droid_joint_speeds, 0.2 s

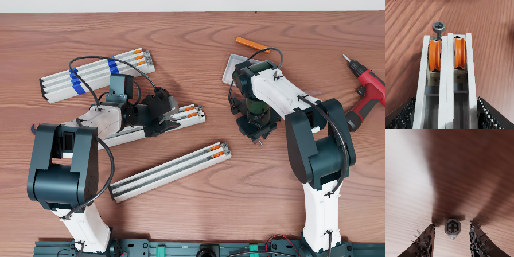R joints 21 127 90 -72 1 -9, 313 -144 15, -29 -14 -95, 49 -87 -3, 29. L joints -6 111 56 -12 48 59, 367 99 44, 20 -74 -64, -96 -26 0, 42. Camera 21 10 900, 34 4 -94, 1 -100 -4

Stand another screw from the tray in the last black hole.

[0.00, 0.00, -0.05, 0.05, 0.00, 0.00, 0.69, 0.00, 0.00, 0.00, 0.00, 0.00, 0.00, 1.00]
